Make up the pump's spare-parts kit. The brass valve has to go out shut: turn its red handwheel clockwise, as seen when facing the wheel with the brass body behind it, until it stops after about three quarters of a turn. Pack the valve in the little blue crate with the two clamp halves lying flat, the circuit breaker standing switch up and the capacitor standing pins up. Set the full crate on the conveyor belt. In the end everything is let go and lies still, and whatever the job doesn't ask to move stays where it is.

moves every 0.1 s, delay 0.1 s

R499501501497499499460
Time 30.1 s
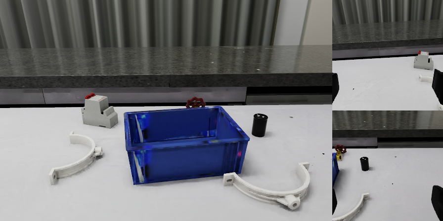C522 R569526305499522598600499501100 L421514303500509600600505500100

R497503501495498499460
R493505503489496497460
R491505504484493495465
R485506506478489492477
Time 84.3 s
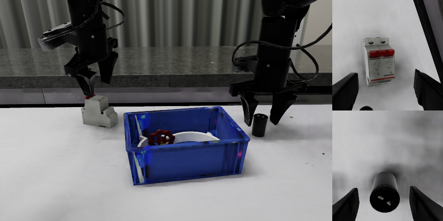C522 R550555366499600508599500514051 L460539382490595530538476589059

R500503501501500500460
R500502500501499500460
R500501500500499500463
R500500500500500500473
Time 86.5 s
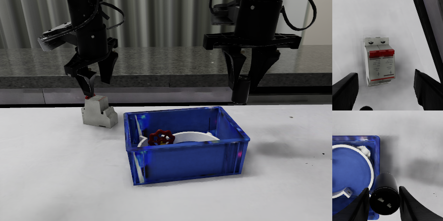C522 R528532347496599512599502516028 L460539382490595530538476589059

R467512468494501498490
R478508477496501498490
R491505487497501499490
R498503493
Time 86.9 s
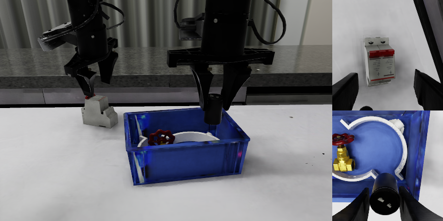C522 R518535338496600508599502517028 L460539382490595530538476589059

R502501497
R503501498
R502500499
R502500499
R502499499
hold
R501508502502501499490 L499508501499499501500
R501517503504501499490 L498515502498499501500
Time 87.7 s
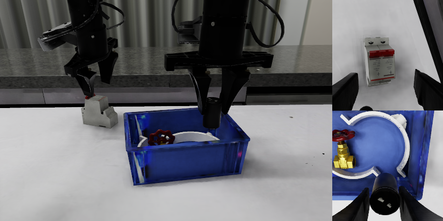C522 R518536337497600507599502516028 L460539382490595530538476589059

R500530502503501499490 L497523504497499502500
R499537505504500500490 L497525505497498502500
R499536505503499500490 L498521506
R499536505 L497515506499498501500
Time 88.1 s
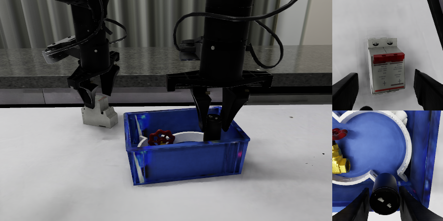C522 R518544337497600508599502514028 L459547382488596525539481590059

R499531505 L498506506
R499527504 L498500505
R500517504 L497497503
R500510503 L497496502
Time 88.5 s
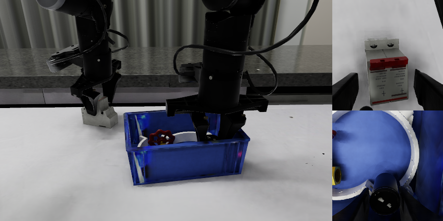C522 R518553337497600509599502513028 L460551383488596525539482590059

R500506503 L497496501
R500505502 L497497501
R501505502 L497499500500499500460
R501505502 L497499500499500500460
